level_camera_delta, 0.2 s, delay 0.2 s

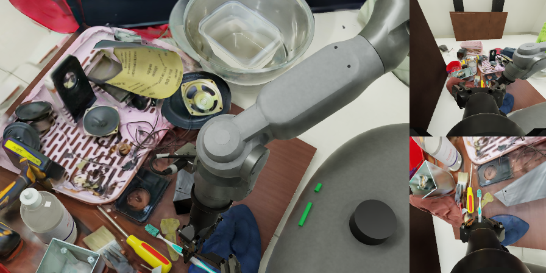R -31 932 285, -23 93 -29, 58 37 72, 11. L -44 729 190, -62 58 53, 65 1 76, 97. Camera 965, 0 86 51, 100 0 0

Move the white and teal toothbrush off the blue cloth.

R532426516508504509494
